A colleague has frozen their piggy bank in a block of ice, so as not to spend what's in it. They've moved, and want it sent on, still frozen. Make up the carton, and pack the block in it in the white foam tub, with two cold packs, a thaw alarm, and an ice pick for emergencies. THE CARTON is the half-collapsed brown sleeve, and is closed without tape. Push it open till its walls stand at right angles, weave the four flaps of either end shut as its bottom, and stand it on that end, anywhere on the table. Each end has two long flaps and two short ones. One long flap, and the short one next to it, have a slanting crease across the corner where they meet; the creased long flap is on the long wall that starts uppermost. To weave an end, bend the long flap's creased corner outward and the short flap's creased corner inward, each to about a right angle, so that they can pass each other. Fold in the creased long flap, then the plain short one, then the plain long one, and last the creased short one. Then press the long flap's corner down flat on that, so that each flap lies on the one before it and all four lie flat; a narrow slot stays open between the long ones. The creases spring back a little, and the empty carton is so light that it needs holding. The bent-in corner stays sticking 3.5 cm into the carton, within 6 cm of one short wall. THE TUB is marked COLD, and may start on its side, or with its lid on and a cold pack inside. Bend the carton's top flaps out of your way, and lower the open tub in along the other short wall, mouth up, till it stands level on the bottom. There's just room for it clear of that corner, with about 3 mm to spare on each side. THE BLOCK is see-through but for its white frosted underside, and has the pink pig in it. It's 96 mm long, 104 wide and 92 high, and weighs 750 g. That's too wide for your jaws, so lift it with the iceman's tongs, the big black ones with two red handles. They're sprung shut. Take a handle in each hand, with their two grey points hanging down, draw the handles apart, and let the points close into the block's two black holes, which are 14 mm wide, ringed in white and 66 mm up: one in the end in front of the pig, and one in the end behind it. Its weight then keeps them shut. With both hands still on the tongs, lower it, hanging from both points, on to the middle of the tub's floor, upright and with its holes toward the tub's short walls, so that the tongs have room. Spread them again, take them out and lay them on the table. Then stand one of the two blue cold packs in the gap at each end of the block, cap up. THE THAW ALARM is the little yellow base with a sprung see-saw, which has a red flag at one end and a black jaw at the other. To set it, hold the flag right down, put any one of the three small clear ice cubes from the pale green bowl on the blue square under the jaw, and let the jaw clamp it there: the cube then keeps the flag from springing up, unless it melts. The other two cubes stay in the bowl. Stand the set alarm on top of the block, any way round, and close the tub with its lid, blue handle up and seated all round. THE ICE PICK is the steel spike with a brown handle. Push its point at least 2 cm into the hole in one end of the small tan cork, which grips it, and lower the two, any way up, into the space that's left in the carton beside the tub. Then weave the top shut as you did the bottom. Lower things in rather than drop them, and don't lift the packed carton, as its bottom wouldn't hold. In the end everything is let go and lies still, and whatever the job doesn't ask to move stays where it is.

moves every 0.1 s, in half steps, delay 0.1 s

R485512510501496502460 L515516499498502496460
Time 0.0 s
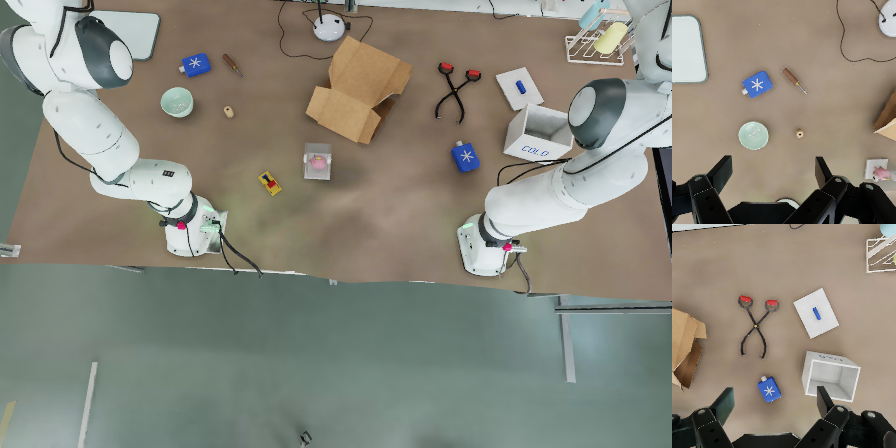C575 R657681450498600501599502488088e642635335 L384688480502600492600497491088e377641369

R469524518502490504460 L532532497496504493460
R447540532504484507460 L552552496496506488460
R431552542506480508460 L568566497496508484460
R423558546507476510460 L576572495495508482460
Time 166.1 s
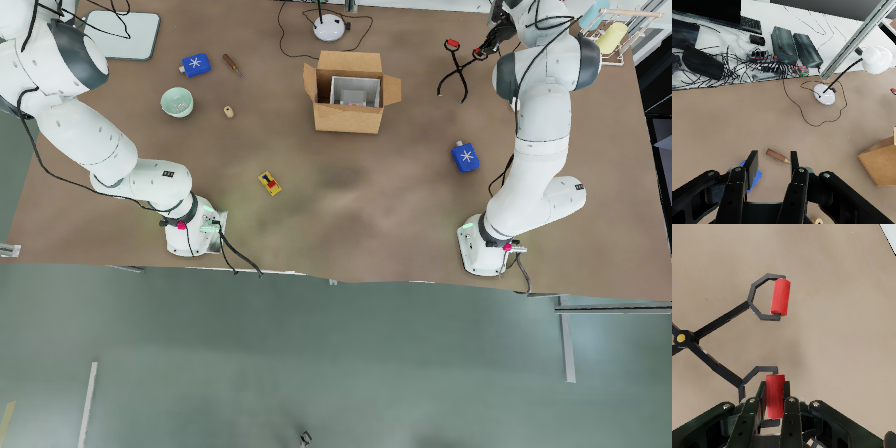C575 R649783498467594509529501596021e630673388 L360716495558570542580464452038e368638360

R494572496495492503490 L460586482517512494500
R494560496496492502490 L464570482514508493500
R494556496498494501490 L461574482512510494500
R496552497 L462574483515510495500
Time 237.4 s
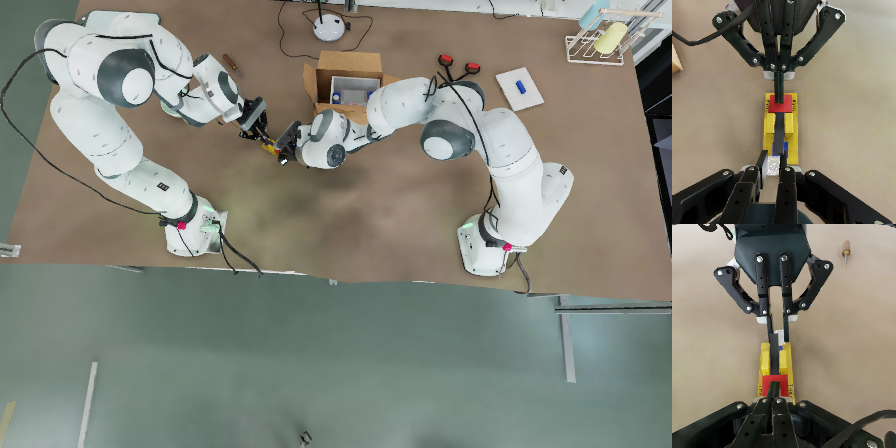C575 R454796400441569542557500582000e577683361 L439797411539589476445501416017e391640365

R505508497 L515510477
R505508497 L515510477
R505508497 L515510477
R505508497 L515510477
R505508497 L515510477
R505508497 L510508479
R505508497 L504504482
R505508497 L500502487
R505508497 L496500488
R505508497 L496500488
R505508497 L491498491
R505508497 L487496496
R505508497 L487496496
R505508497 L483494497
R505508497 L481492498
R505508497 L483492497
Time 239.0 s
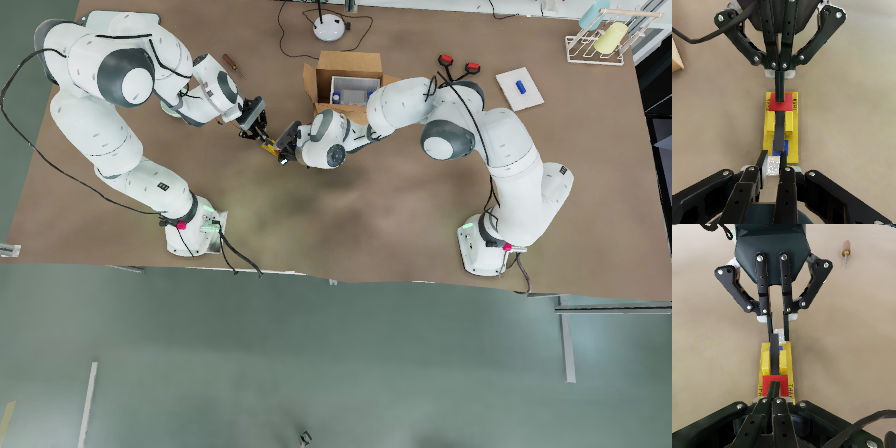C575 R454796400441569542557500582000e577683361 L439797411539589476446501416017e391640365

R505508497 L485492497496506502490
R505508497 L488492495496506502490
R505508497 L491492496
R505508497 L491492496
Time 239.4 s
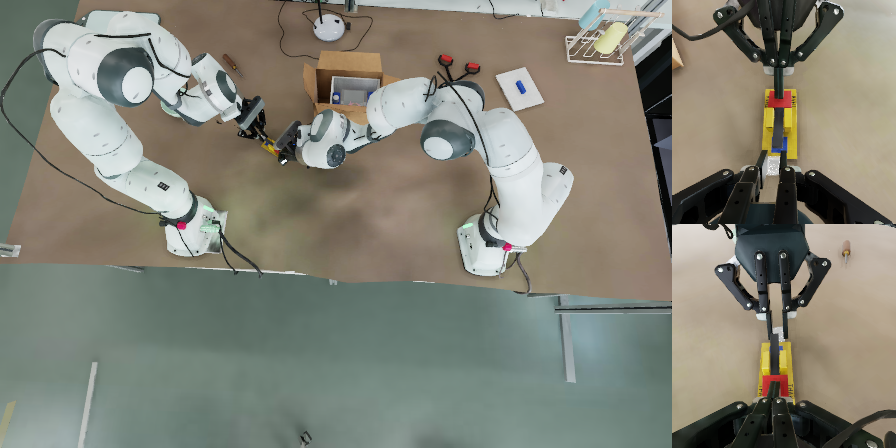C575 R454796400441569542557500582000e577683361 L438796412539589476445501416017e390640365

R505508497 L490492494
R505508497 L490494494
R505508497 L490494494
R505508497 L490494494
R505508497 L490494494
R505508497 L490494494
R505508497 L491492496
R505508497 L495492498
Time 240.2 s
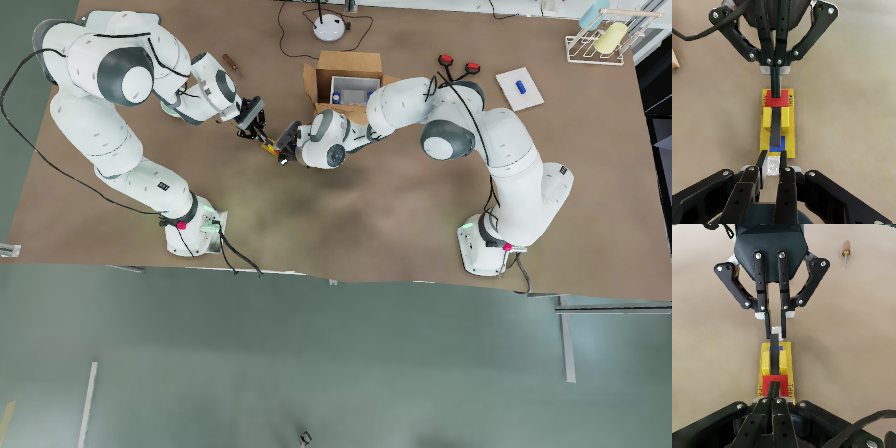C575 R454796400441569542557500582000e577683361 L437796411538589474443500418017e390640365

R505508497 L499492498
R505508497 L501492497
R505508497 L503494496
R505508497 L503494496
R505508497 L502494499
R505508497 L501494497
R505508497 L501494497
R505508497 L501494497
R505508497 L501494497
R505508497 L501494497
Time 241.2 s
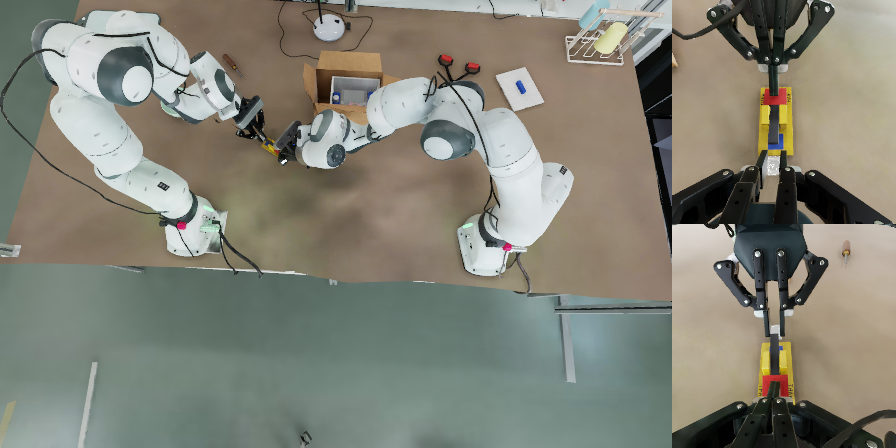C575 R454796400441569542557500582000e577683361 L436796411538589474443500418017e390640365

R505508497 L501494497
R505508497 L501496497
R505508497
R505508497 L500500496
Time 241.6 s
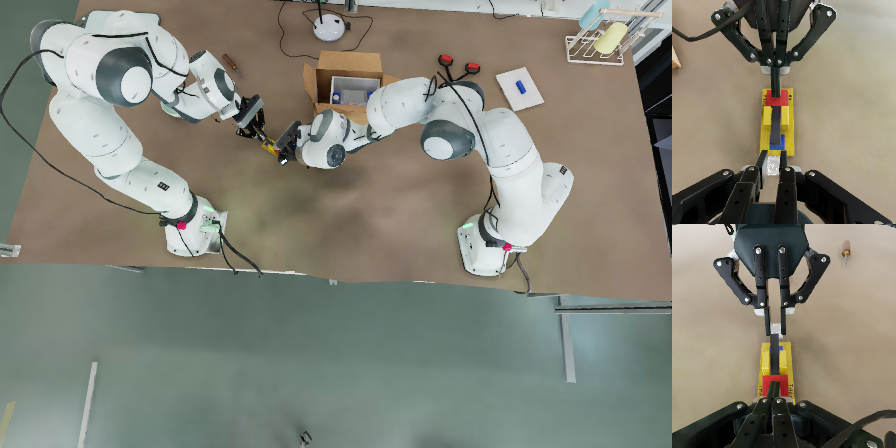C575 R454796400441569542557500582000e577683361 L437795412538589474444500417017e390640365

R505508497 L500502496
R505508497 L500502496
R505508497 L499502494
R505508497 L498502492
R505508497 L498502492
R505508497 L498502492
R505508497 L503504487
R505508497 L506506486
R505508497 L510506484
R505508497 L512508485
R505508497 L517508485
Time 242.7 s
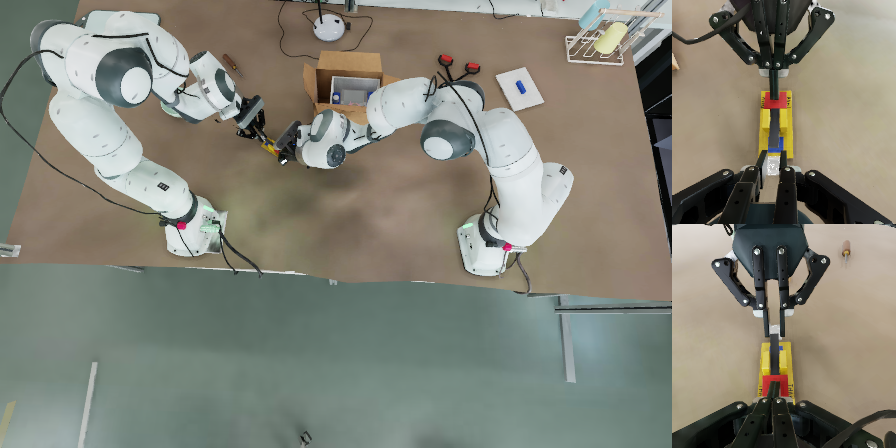C575 R454796400441569542557500582000e577683361 L437795410538589473443499418017e390640365

R505508497 L517510485
R505508497 L518510486
R505508497 L518512486
R505508497 L515516490
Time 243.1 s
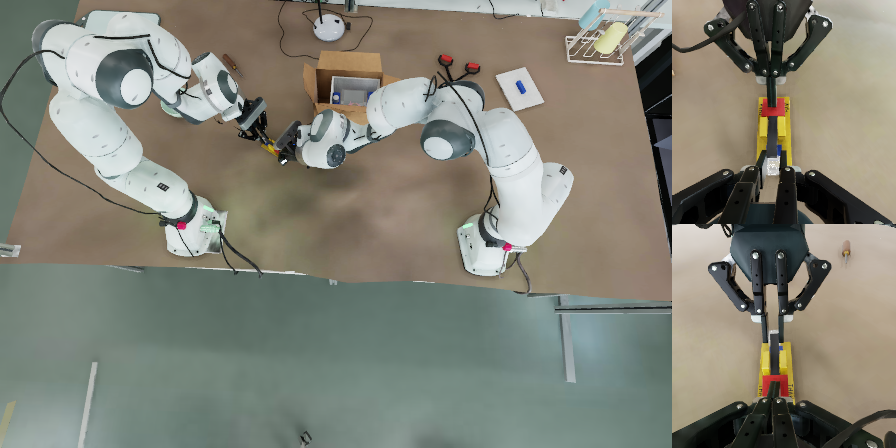C575 R454796400441569542557500582000e577683361 L439795409537589472442498418017e391640364

R505508497 L512518494504496500490
R505508497 L508518498504496500490
R505508497 L504518500
R505508497 L504518500
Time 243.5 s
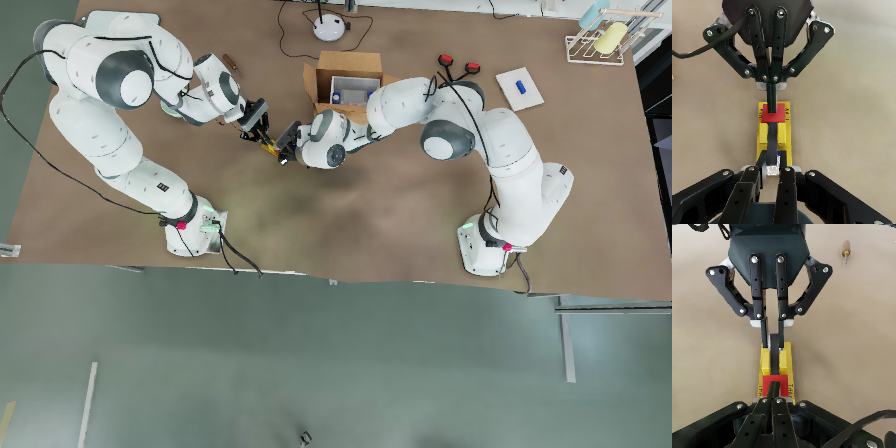C575 R454796400441569542557500582000e577683361 L441796408537589472443499418017e391640364

R505508497 L502518499
R505508497 L502518499
R505508497 L502518499
R505508497 L504516500
R505508497 L504516500
R505508497 L504516498
R505508497 L502516499
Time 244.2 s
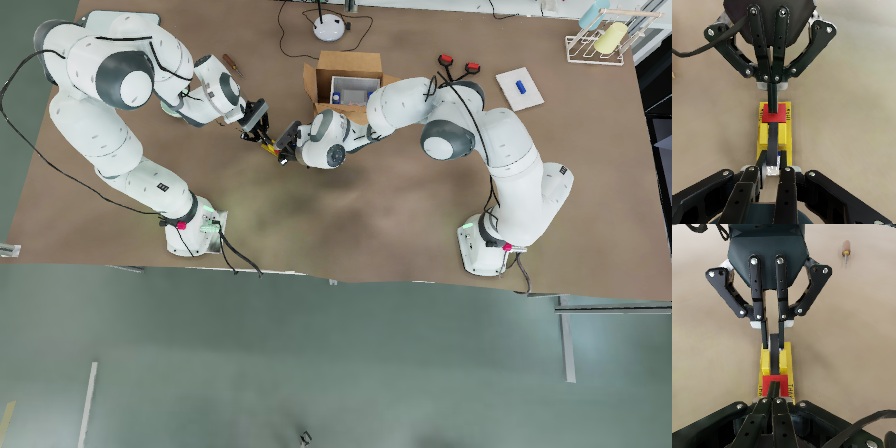C575 R454796400441569542557500582000e577683361 L441796408538589473444499417017e391640364

R505508497 L501516502
R505508497 L501514502
R505508497 L503514501
R505508497 L503514501
R505508497 L503514501
R505508497 L503514501
R505508497 L503514501
R505508497 L502514499
R505508497 L500514500
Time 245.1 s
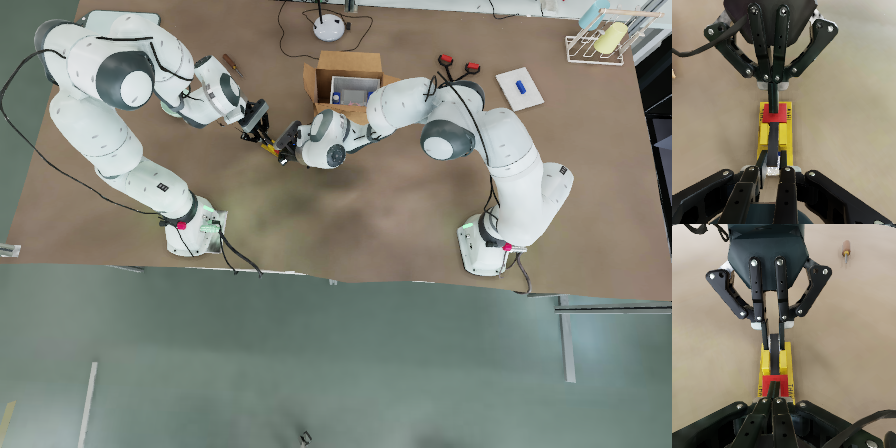C575 R454796400441569542557500582000e577683361 L441796408538589474444500417017e391640364

R505508497 L500512500
R505508497 L500512500
R505508497 L500508500
R505508497 L500504500
R505508497 L500504500501500502514
R505508497 L500504500501500502514
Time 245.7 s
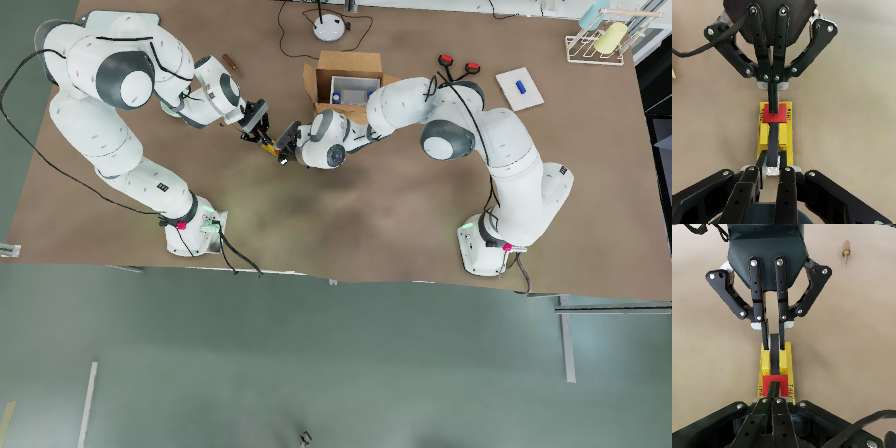C575 R454796400441569542557500582000e577683361 L441796408538589474444500417017e391640364

R505508497 L500504500501500502514
R505508497 L499504498500500500506
R505508497 L499502498
R505508497
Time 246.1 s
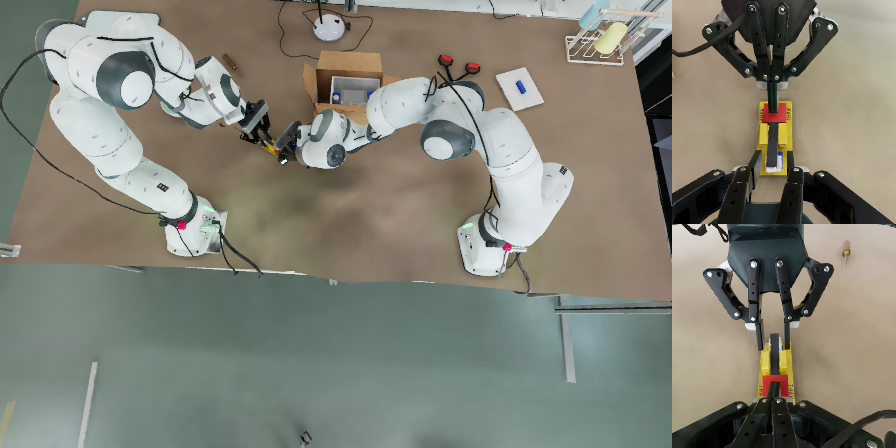C575 R454796400441569542557500582000e577683361 L441797408538589474444500417030e391640364

R505508497
R505508497
R505508497
R505508497
R505508497
R503500496
R499494494
R499488494
R500482496
R501476497
R501470497
R504468498
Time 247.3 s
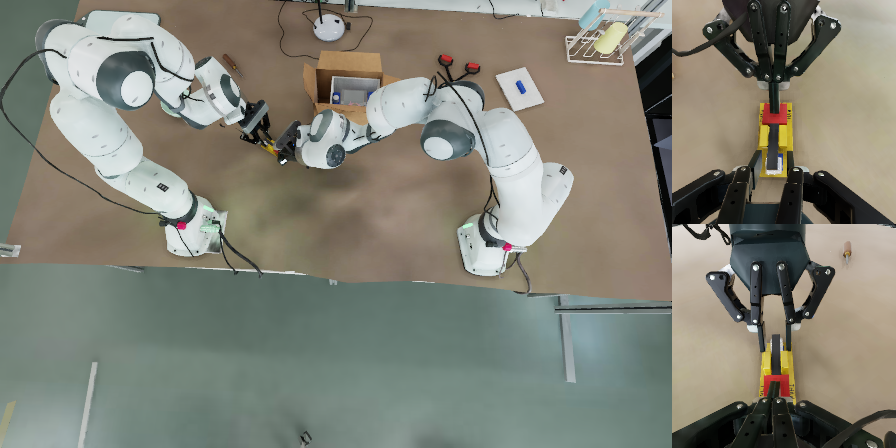C575 R453796400440569541557500582000e577683361 L441797408538589474444500417030e391640364

R505466497
R508468498
R510470497
R515454495 L492482506
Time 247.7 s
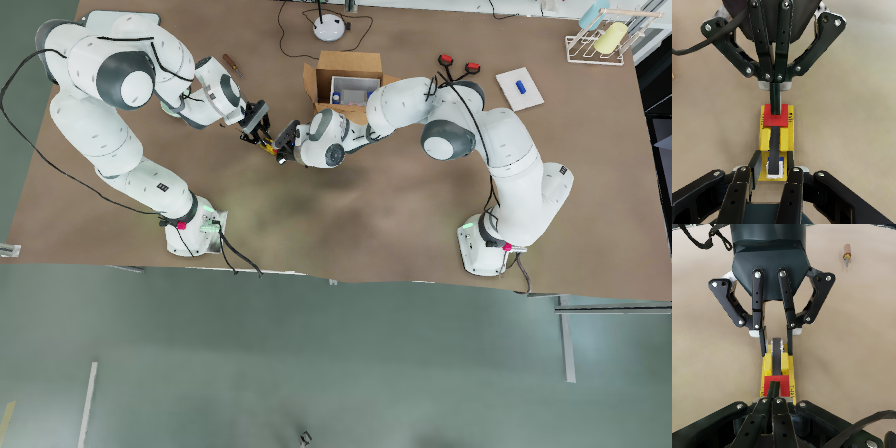C575 R452794400440569541558501582000e577682361 L441797408538589474444500417030e391640364

R519436493 L486464512
R526416489499498494500 L473450534502502504500
R533402485498498492500 L464436552503504505500
R534414487493498486540 L460436572505504506500
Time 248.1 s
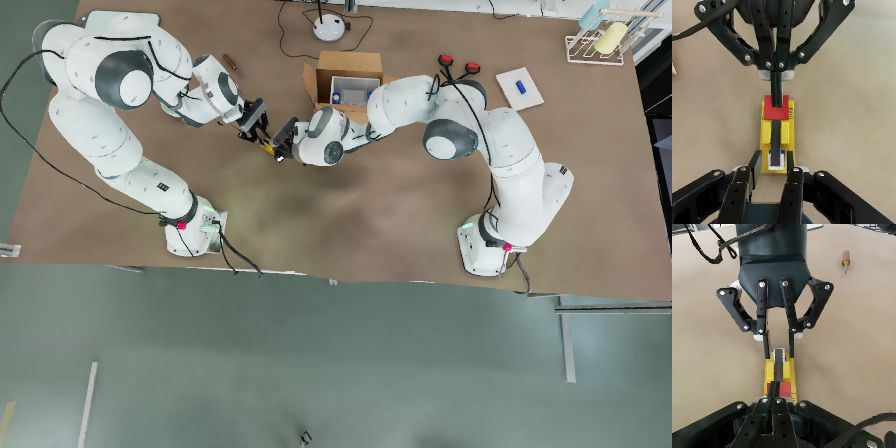C575 R451788400440569541558501582000e579679360 L438794411536590475443501418030e390640363

R533432490489498479540 L460442585506504508500
R529450492486496476540 L461454587507504510500
R528468493490496480532 L474468563505504509500
R527476495489498479520 L475472565505504509500
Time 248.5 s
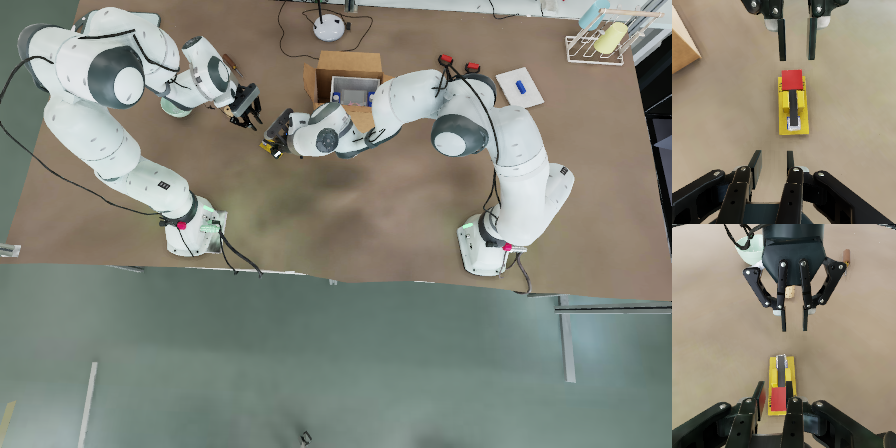C575 R451781399446576537557501582038e582675360 L432788423534592479441503420030e387639362

R523478497485498474507 L472476568503504510500
R517476498482498469500 L466476583504506512500
R513478495486496476500 L472482568503504510500
R505482497486496480500 L470486574502504513512
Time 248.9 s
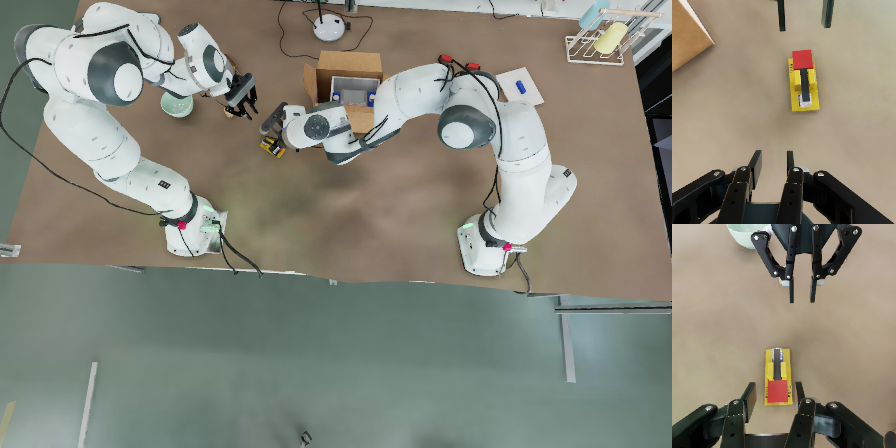C575 R454779400457584532558498581046e584675363 L427785433531593482438505422030e386639363

R499490498484496481500 L467488577503504514512
R495494498482496478500 L464486588503504514512
R490492498485494483500 L472488573502504513500
R484506499488494490500 L469488576502504513500
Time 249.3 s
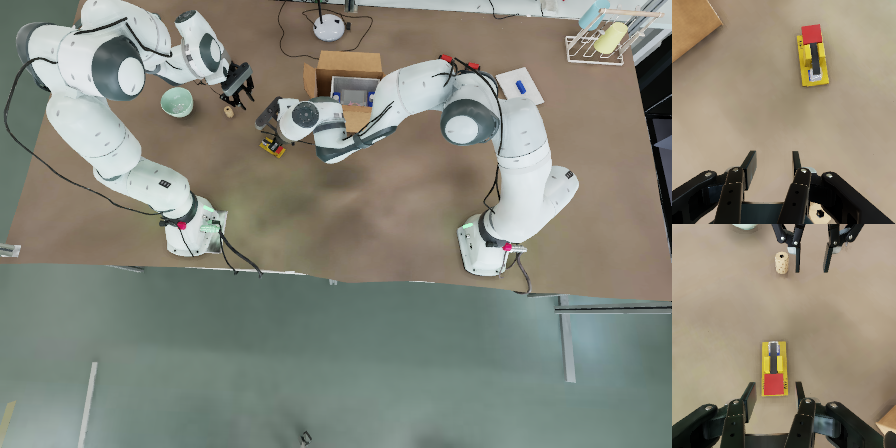C575 R454779401466590527558497581046e584676365 L423783443527595485436506424042e385640366

R481520498490494494500 L467488580503504514500
R480534501490494494500 L463484591505504515500
R482528496491494496500 L470486574502502513500
R479524495494496496500 L467486577502504513500
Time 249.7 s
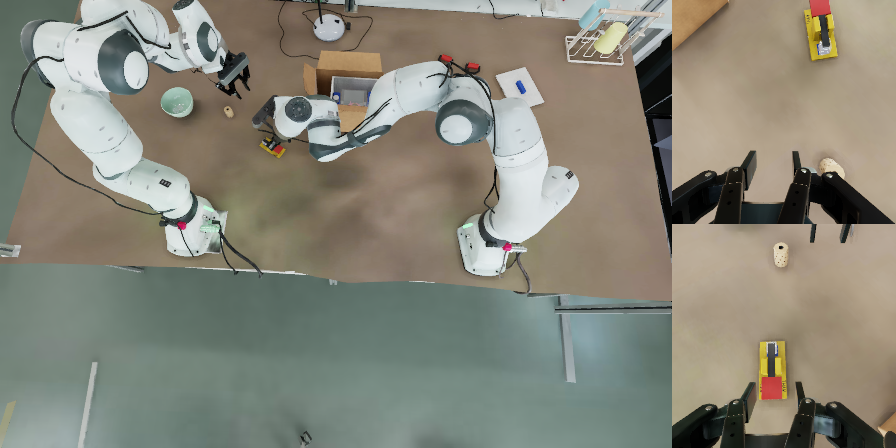C575 R453783403468591525558498582046e583681367 L418781453523597488433506426042e385642370

R478522493495496498500 L465486581503504514500
R477522494496494497500 L460484592504506516500
R481512494496494497500 L468488574503504514500
R484504495499494498500 L466488578503504514500
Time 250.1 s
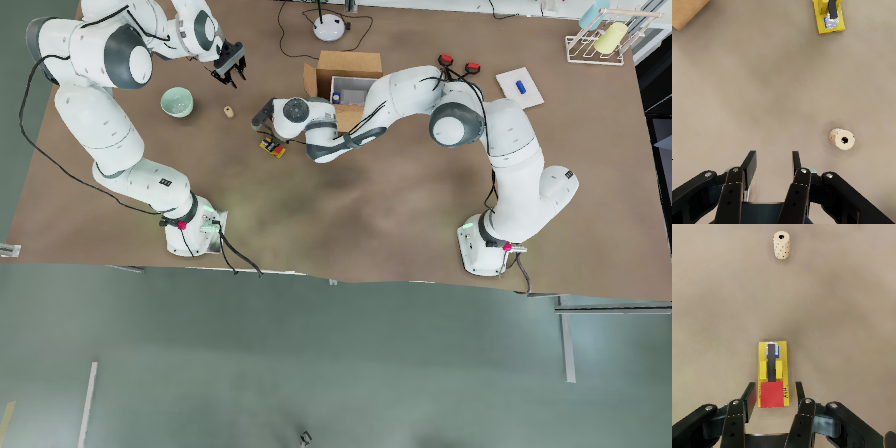C575 R451789403468592523558499581046e581686368 L414779463519598490431506428042e386644374

R487494493 L464488583504504516500
R492488493 L460484592504506516500
R494484492499494498500 L467486575503504514500
R495484494499494498500 L464486579503504514500
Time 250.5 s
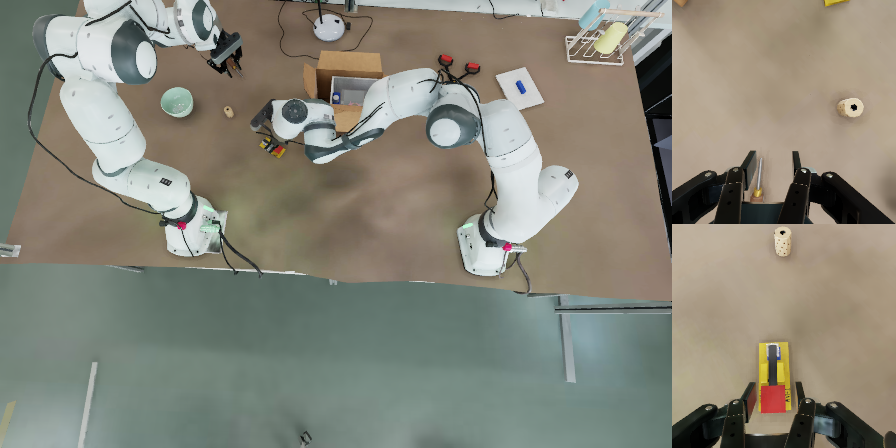C575 R450790403468592523558500581046e580688368 L409777474514599493429505430042e386646379

R494484492499494498500 L462486584504504516500
R495486491499494498500 L458482593506506517500
R495486491499494498500 L466484578503504514500
R495486491499494498500 L465486581503506514500
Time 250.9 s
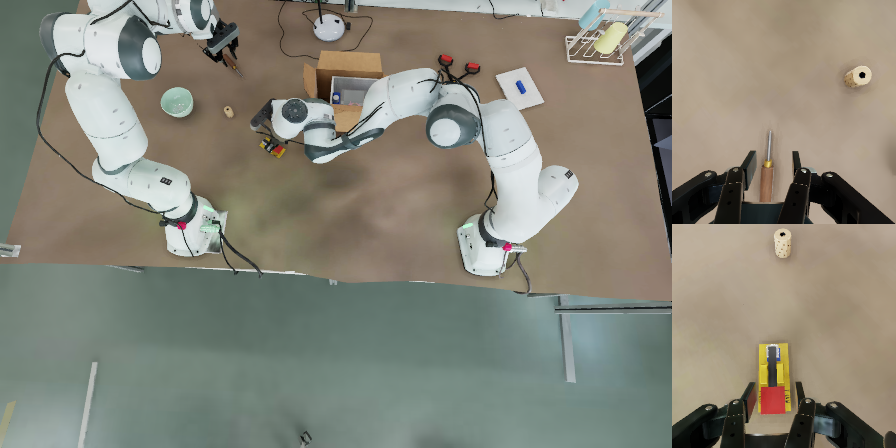C575 R450789403468592523558500581046e580688368 L405775484510599496427505432042e386649383

R495486491499494498500 L460488585504508516500
R495486491499494498500 L459488591506508517500
R495488491 L467492571503506514500
R499490494 L472508559502506513500
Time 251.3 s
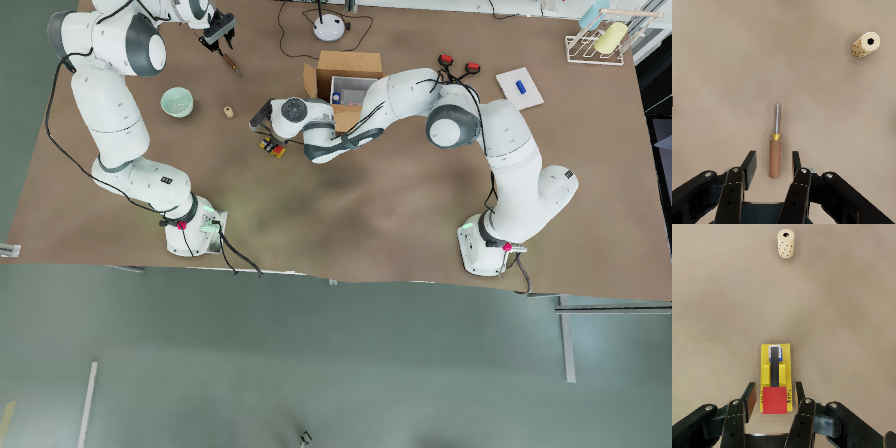C575 R449789402467592522556501583046e580688368 L400774494506600498425503434042e386653388

R504492498 L476520550502504513500
R504494500 L478526545502504513500
R507494501 L480524544502504513500
R507494501 L483514538503504510500
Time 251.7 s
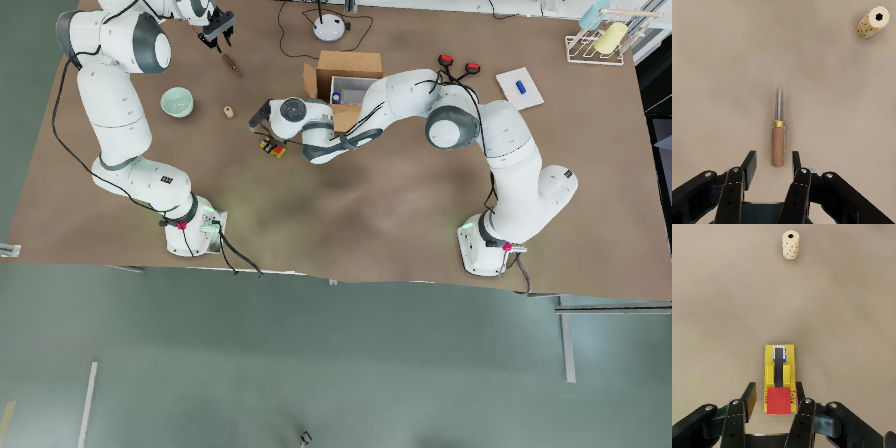C575 R449789402467592522556500583046e579688367 L398778498504600498424502435042e387657392

R507494501 L487512531505504509500
R507494501 L489510526504502507500
R507494501 L489510523504502507500
R505494502 L490512521504502507500
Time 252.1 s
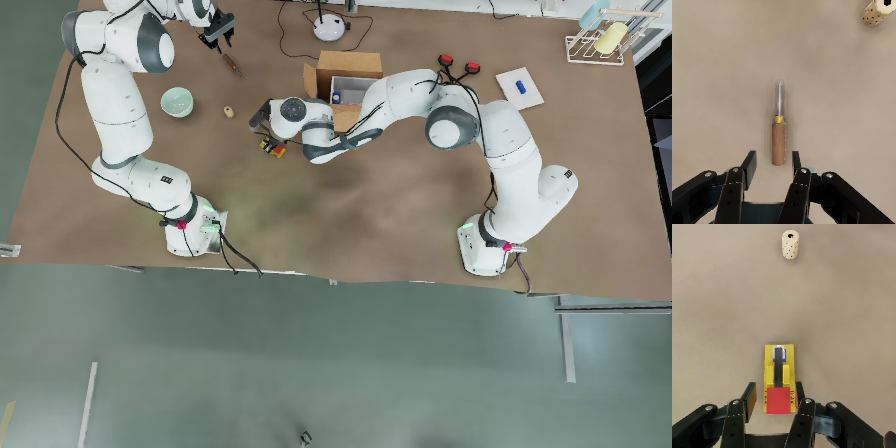C575 R449789402467592521556501583046e579688367 L397781500503600498424501435042e387659394

R504492500 L493514522504502507500
R504494500 L493514522504502507500
R504494498 L495510521504502507500
R505496497 L495504521504502507500
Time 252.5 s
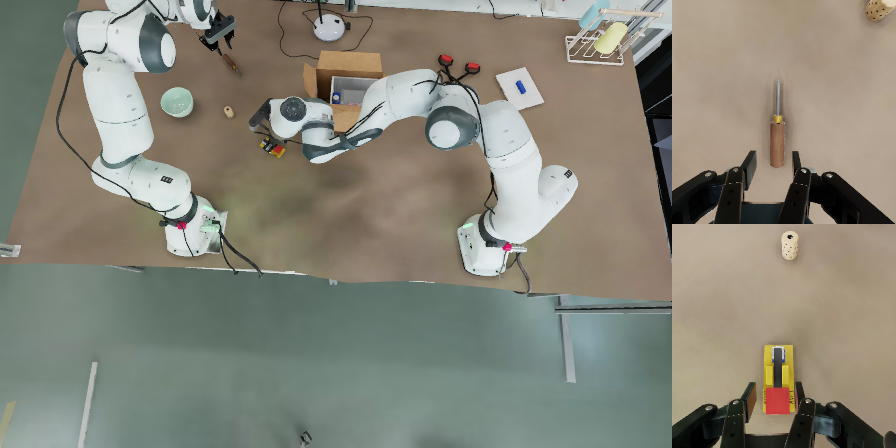C575 R449788402467592522556500583046e579688367 L397784500503600498424501435042e387660395

R506496499 L497498520503502505500
R506498499 L497494520503502505500
R506498499 L497492520503502505500
R506496499 L496492518503502505500
R505496497 L497494517503502505500
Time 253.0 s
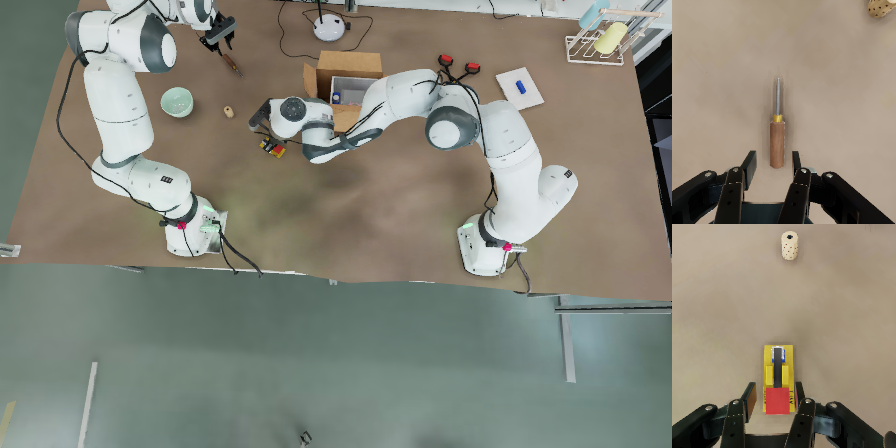C575 R449788402467592522556500583046e579688367 L397784500503600499424501435042e387660396

R505496497 L498496514501502506500
R505496497 L497498513
R506498499 L497498511
R506498499 L498498510
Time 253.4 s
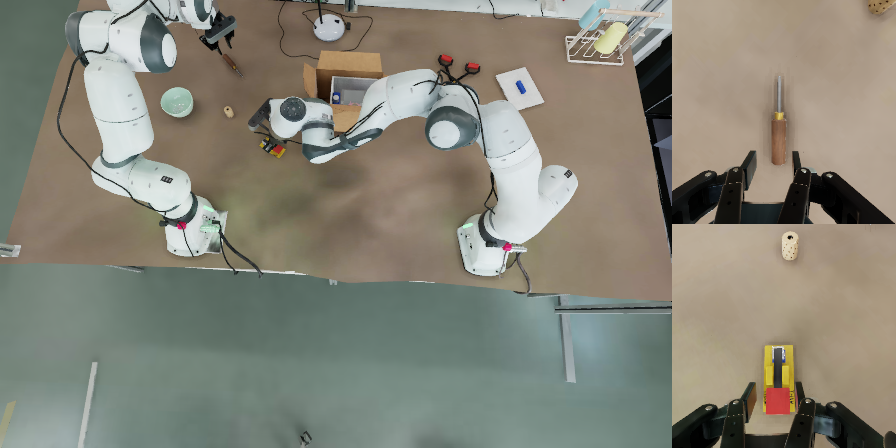C575 R449788402467592522556500583046e579688367 L397784501502600499423501436042e387660396

R506498499 L497498508
R505500497 L497496508
R505500497 L497496508
R505500497 L497496508
R505500497 L497496508
R506502499 L497496508
R505502497 L499498507
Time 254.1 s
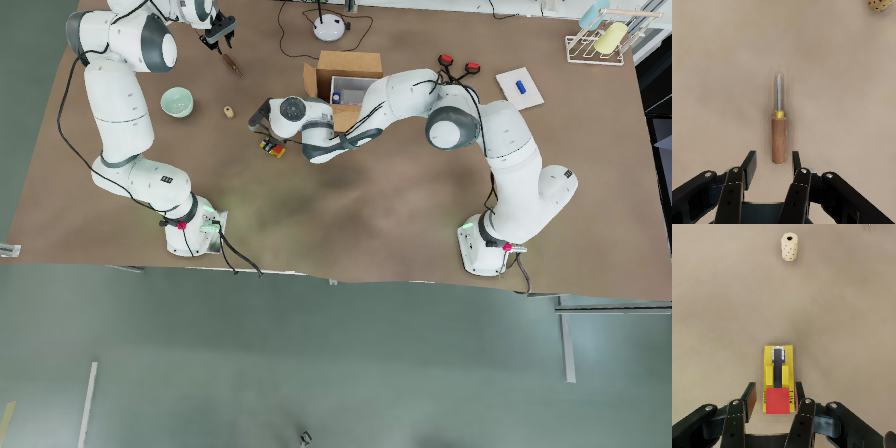C575 R449788402468592522556500583046e579687367 L396783502501600500422500437042e387661396

R505502497
R505500497
R504500498
R504500498
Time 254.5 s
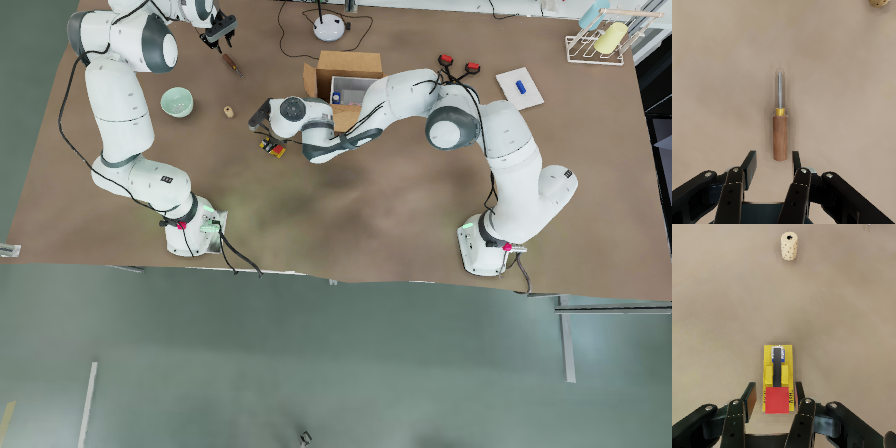C575 R449788402468592522556500583046e579687367 L396783503500600500422500437042e387661396

R504500498
R504502498
R504502498
R504500498
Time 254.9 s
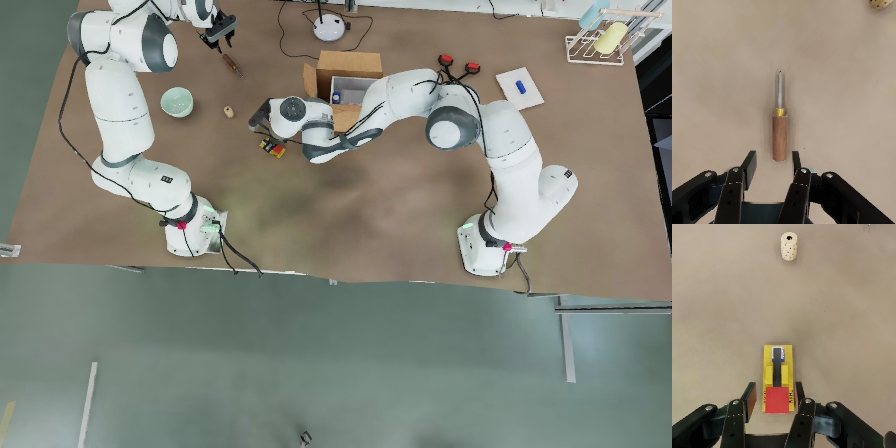C575 R449788402468592522556500583046e579687366 L396783502500600499423499436042e387661397

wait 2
R492512502500502500500
R481522507
R479522508
R474530511500504500500
R470536511
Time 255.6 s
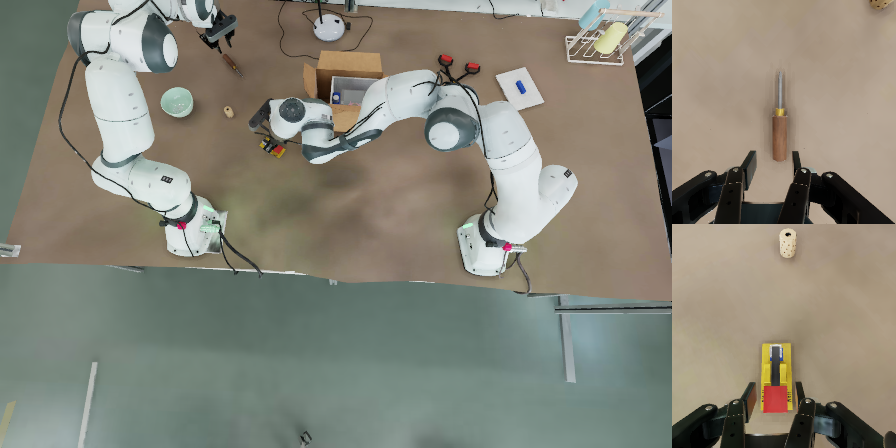C575 R449789403469592523556498583046e578688366 L396783502500600499423499436042e387661397

R468542512
R466542513
R469540514
R471536513
